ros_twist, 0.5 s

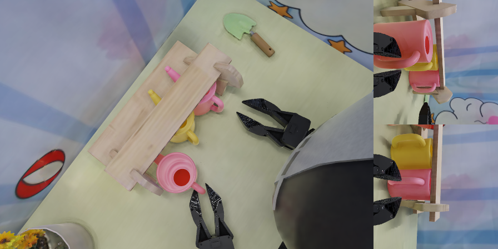R 200 -82 83, 98 18 -12, 19 -98 1, 29. L 154 148 68, 80 -60 -5, -60 -80 1, 22. Camera 210 140 764, 11 -14 -98, -77 -64 0

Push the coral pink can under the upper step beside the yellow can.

right_twist: {linear: {x: 0.000, y: 0.000, z: 0.000}, angular: {x: 0.00, y: 0.00, z: 0.00}}
right_gripper: {position: 0.030}
left_twist: {linear: {x: 0.004, y: -0.002, z: -0.005}, angular: {x: 0.01, y: 0.01, z: 0.42}}
left_gripper: {position: 0.023}
